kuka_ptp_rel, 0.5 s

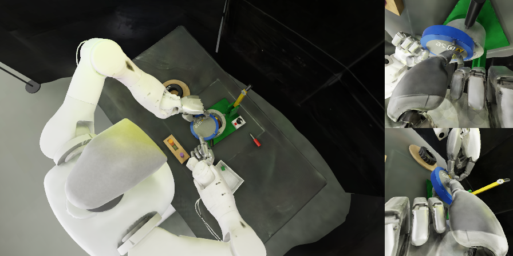R joints 82 -49 -31 113 39 -25 9, 370 -10 99, 31 95 -2, -2 2 100, 30, tips -50 -76 198, -46 -113 198, -27 -77 97, -7 -79 92, 11 -87 82. L joints 116 -25 -63 108 -66 -45 -21, 441 39 116, 18 -39 -90, 95 -15 26, 0, tips -40 89 188, -43 95 187, -27 78 99, -5 80 94, 13 85 84. Camera 222 -158 1119, 14 19 -97, 75 -66 -2

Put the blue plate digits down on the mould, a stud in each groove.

R: GRIP(32.0)
L: PTP_REL {A1 2.77, A2 -3.52, A3 2.28, A4 2.64, A5 -1.14, A6 4.06, A7 -0.67}
